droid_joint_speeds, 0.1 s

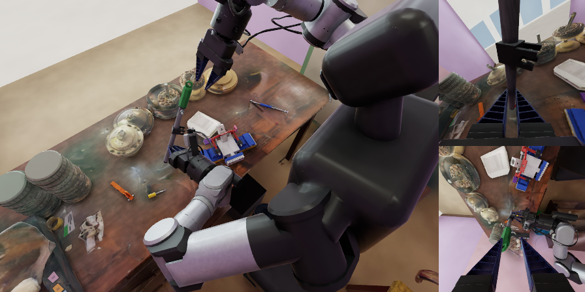R joints -104 -44 52 -73 -102 85 61, 457 30 420, 14 40 -91, -99 8 -12, 41. L joints -48 57 -81 -115 -32 73 6, 494 180 177, 97 -5 -25, -15 -89 -42, 17. Camera 49 386 910, 37 -39 -85, -72 -69 0

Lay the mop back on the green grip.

[-0.05, 0.05, 0.20, -0.20, 0.21, 0.12, -0.29, 0.60, -0.34, 0.49, 0.25, -0.40, 1.00, -0.68, 0.05, 1.00]
